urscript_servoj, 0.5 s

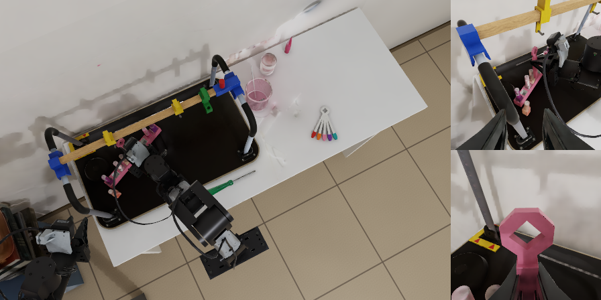R joints 17 105 35 58 -9 -2, 437 -90 111, 88 43 -21, 44 -90 0, 14. L joints -40 51 57 -34 -8 -4, 245 71 297, 76 -46 -46, -52 -85 0, 33. Camera 15 -224 1249, 23 -12 -97, -45 -89 0
servoj([0.2953, 1.8407, 0.6167, 1.0100, -0.1644, -0.0334]) # right
rq_move(219) # right
servoj([-0.7061, 0.8831, 0.9928, -0.5897, -0.1377, -0.0721]) # left
rq_move(168) # left

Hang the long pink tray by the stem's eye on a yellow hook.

servoj([0.5470, 1.7572, 0.5753, 1.0547, 0.4485, 0.0563]) # right
rq_move(255) # right
rq_move(166) # left
